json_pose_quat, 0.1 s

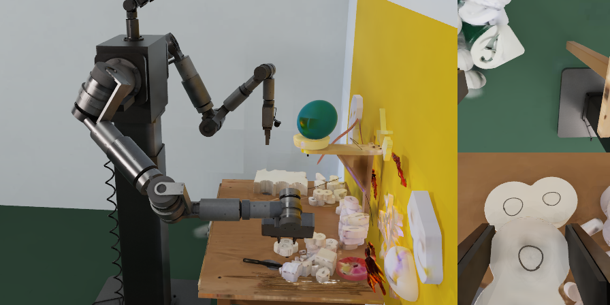R 544 -328 59, 0 62 -79, 100 0 0, 38. L 456 410 141, 1 -4 -100, -2 -100 4, 80. Camera 522 -1838 896, -10 93 -34, 99 10 0
{"right": {"position": [0.544, -0.328, 0.059], "rotation": [0.233, -0.668, -0.669, -0.229], "gripper": 0.038}, "left": {"position": [0.456, 0.410, 0.141], "rotation": [0.020, 1.000, -0.008, 0.006], "gripper": 0.080}}

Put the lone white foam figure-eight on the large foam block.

{"right": {"position": [0.542, -0.315, 0.062], "rotation": [0.231, -0.670, -0.666, -0.232], "gripper": 0.033}}
